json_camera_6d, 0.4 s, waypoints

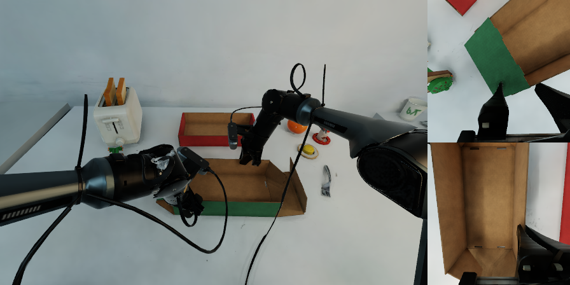R 95 58 581, -27 71 65, 1 -67 74, 2. L -89 144 469, -7 47 88, 81 54 -22, 66. Camera 512, 2 -73 -68
{"right": {"position": [0.095, 0.058, 0.581], "rotation": [-0.962, -0.212, -0.174, 0.015, -0.674, 0.739], "gripper": 0.002}, "left": {"position": [-0.089, 0.144, 0.469], "rotation": [0.576, -0.702, 0.418, 0.814, 0.539, -0.217], "gripper": 0.066}}

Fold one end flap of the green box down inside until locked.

{"right": {"position": [0.090, 0.060, 0.578], "rotation": [-0.962, -0.212, -0.172, 0.008, -0.652, 0.758], "gripper": 0.035}, "left": {"position": [-0.082, 0.149, 0.472], "rotation": [0.617, -0.683, 0.391, 0.786, 0.565, -0.252], "gripper": 0.065}}
